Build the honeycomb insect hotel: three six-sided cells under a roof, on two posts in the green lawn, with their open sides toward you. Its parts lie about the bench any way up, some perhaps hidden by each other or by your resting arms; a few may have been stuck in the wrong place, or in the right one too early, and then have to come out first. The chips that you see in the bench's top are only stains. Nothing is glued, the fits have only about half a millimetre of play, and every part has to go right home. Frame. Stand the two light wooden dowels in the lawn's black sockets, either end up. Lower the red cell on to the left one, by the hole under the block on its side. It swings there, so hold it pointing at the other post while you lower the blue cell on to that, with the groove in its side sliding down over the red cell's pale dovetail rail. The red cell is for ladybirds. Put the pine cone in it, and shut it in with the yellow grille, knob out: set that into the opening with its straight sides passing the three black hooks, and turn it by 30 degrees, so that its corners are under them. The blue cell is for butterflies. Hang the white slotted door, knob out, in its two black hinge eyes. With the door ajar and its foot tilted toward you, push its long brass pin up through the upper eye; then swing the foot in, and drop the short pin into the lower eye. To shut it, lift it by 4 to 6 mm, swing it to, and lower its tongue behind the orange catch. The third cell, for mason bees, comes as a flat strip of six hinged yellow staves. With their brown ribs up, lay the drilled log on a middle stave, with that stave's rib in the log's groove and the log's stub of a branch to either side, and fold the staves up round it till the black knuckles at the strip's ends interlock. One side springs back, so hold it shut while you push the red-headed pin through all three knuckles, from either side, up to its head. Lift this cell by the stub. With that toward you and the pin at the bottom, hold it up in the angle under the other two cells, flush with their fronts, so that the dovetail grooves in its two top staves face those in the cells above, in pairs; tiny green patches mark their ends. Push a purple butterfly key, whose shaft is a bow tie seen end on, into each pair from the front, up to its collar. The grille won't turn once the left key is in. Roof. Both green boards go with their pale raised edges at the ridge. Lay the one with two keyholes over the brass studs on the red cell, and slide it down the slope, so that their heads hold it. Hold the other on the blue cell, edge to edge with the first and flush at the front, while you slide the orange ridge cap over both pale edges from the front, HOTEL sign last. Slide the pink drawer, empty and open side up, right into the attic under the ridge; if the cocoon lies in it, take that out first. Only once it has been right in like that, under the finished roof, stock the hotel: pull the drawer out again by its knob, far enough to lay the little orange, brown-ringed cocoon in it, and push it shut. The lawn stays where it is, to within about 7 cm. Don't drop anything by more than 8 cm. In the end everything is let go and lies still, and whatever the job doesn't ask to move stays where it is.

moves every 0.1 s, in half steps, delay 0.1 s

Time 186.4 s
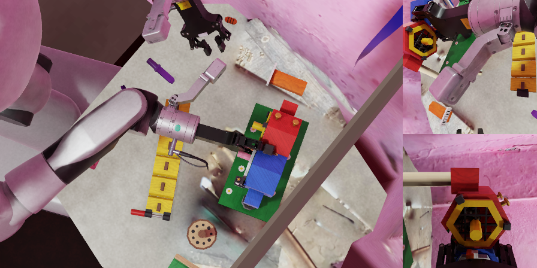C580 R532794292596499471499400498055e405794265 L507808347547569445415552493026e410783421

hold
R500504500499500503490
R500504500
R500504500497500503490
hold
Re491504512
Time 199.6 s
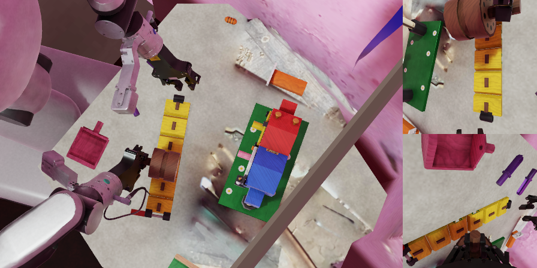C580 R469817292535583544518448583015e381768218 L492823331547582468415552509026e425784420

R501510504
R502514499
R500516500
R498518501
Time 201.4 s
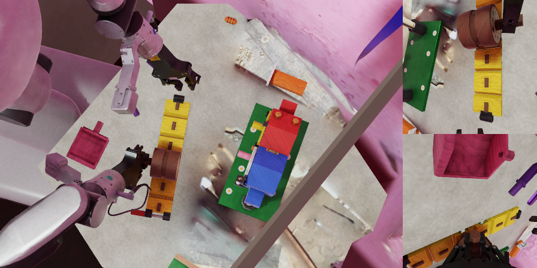C580 R469825292534584542515451586015e382770220 L492823332547582468415552509026e425784420

R498512501
R498508501
R500500500
hold
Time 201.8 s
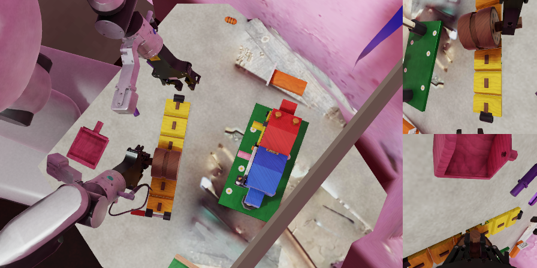C580 R470826293534584542515450586015e382771220 L492823332547582468415552509026e425784420

hold
hold
hold
R500502500499500498514
R500502500499500498511
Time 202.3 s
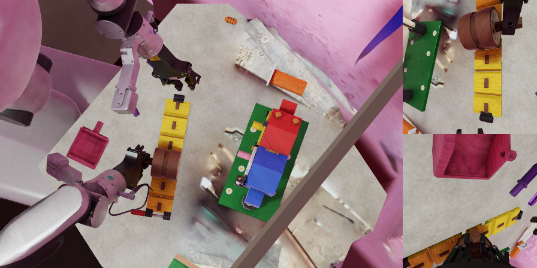C580 R470826293534584542515451586015e382771220 L492823332547582468415552509026e425784420

R498500501500500500509
hold
hold
hold
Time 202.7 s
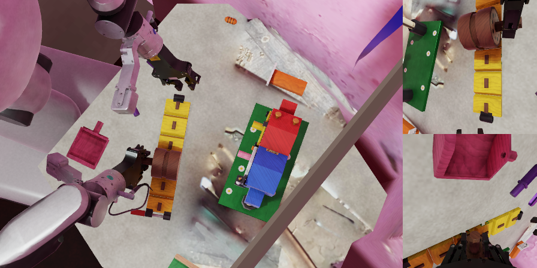C580 R470826293534584542515451586024e382770220 L492823332547582468415552509026e425784420

hold
R493484487
R488466477496500501500
R489472468491500503500
R495482468487498505500
R497490467484498508500
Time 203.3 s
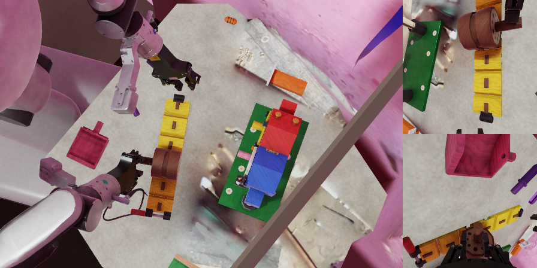C580 R467821288532586539516455588024e382767218 L492823332547582468415552509026e425784420

R501492468483498506500
R502494470483498506500
R500496470484498508500
R501498472484498508505e536474481
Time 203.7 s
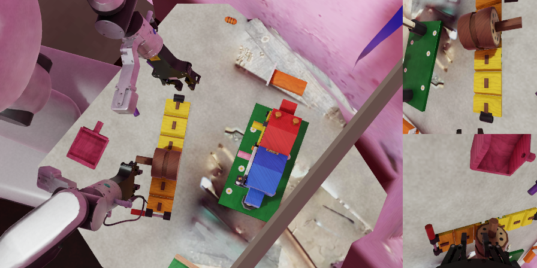C580 R466821281526592528517467593024e386765216 L492823332547582468415552509026e425784420

R502500470483500506505e537466478
R504504463480500505500
R502508470483498506500
R499512475486498507500
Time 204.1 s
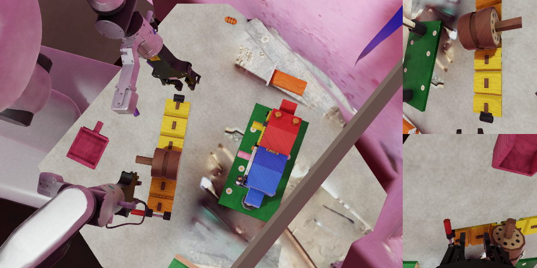C580 R465822275521597516518480596029e391761214 L492823332547582468415552509026e425784420

R499514475486498507500e530476489
R502508487491500505500e528468484
R506502481490500501500
R501506480491498503500
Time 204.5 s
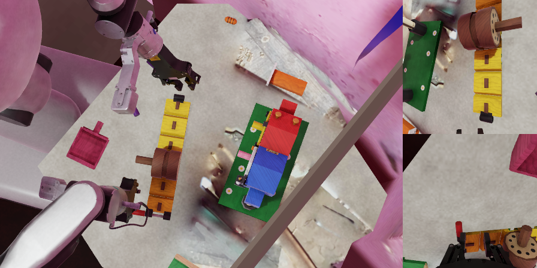C580 R464824271516598508518489598029e396758212 L492823332547582468415552509026e425784420

R500508483491498503500
R502502489494500502500e520472491
R502502489494500502500e518474491
R505504483492500503500
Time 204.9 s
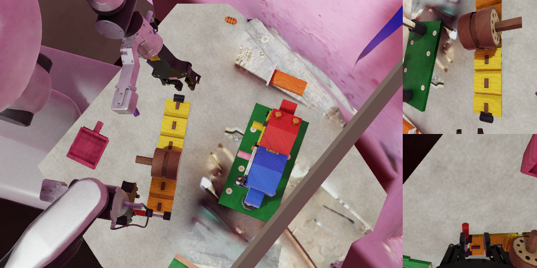C580 R464826268513599503518495598029e399755211 L492823332547582468415552509026e425784420

R503504484492500503500
R500506487492500503500
R501504491e519478493
R503500497
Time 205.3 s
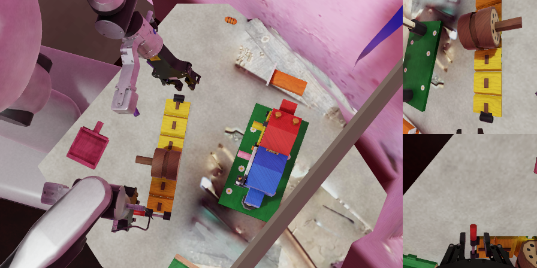C580 R463827266511599498518500598029e402752210 L492823332547582468415552509026e425784420

R505496496
hold
hold
hold
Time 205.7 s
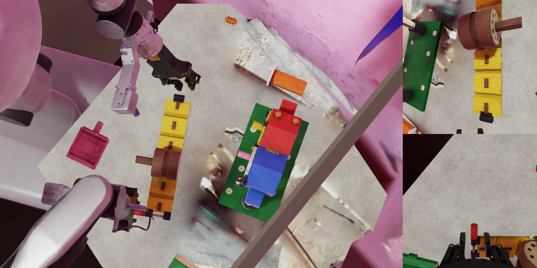C580 R464827265511599497518501598029e403751210 L492823332547582468415552509026e425784420

R504510499501500502493 L500508500506496500500
R506520500501498502493 L501516502511494500500
R505520502500498500495 L499516496509494501500
R501518502e516482497 L499514498506494500500
R501514502e520476495 L497514497506496500500e489514476
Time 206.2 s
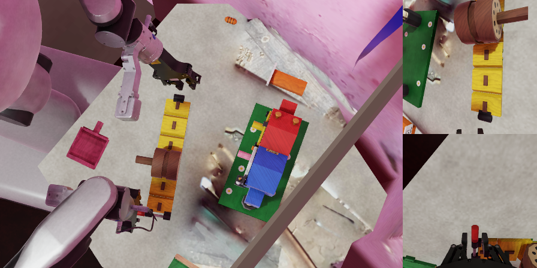C580 R465830265511599498517500599023e404751210 L492826333548584475415551509026e427786418

R506506494 L497514499509496501500e484516472
R506506498 L495516498507496502500
R502508499500500500494 L496508495
R501508502500500500494e515484499 L497502497
